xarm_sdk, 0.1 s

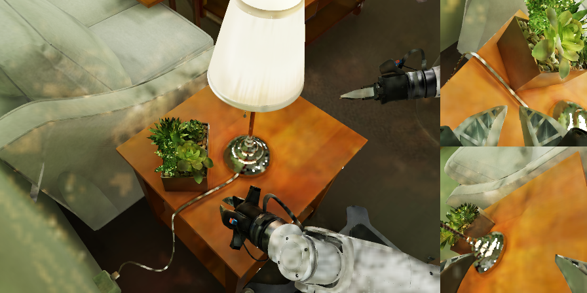R 499 -134 144, 69 62 -37, 25 -68 -69, 85. L 490 350 100, 80 -2 -60, 38 -76 53, 13. Camera 239 580 849, 43 -37 -82, -65 -76 0
right.set_servo_cartesian([499.0, -133.8, 143.8, -118.3, -38.5, -29.4])
right.set_gripper_position(668)
left.set_servo_cartesian([489.6, 350.2, 100.2, 138.2, -36.7, 54.8])
left.set_gripper_position(98)

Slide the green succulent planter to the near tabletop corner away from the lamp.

right.set_servo_cartesian([503.3, -106.0, 154.1, -120.8, -45.0, -25.3])
right.set_gripper_position(631)
left.set_servo_cartesian([504.7, 371.1, 104.6, 134.0, -33.0, 62.1])
left.set_gripper_position(40)
